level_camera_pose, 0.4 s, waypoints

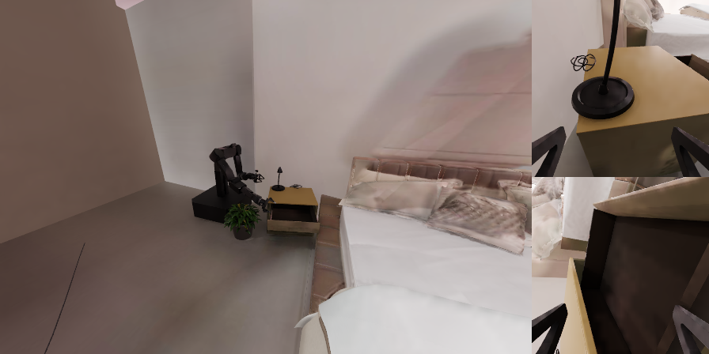R 64 788 1312, 88 42 -22, -46 86 -20, 99. L -42 675 1755, 94 21 -27, -28 0 -96, 98. Camera 1139, 0 34 94, 100 0 0
R516697578588542478454586480099 L489669689594521473472500404098

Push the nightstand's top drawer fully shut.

R515703593588547502457583466100 L489669689594521473472500404100
